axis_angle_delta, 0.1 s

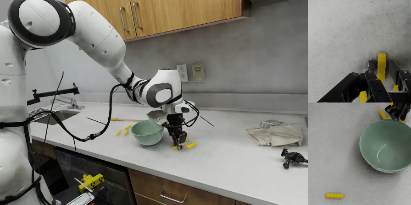R 546 -2 15, -1 2 -100, 19 98 2, 30. Camera 118 -556 467, 50 80 -32, 80 -57 -17

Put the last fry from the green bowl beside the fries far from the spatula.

position: 0.0 -0.4 0.0; rotation: -0.99 -0.10 0.12 1.5
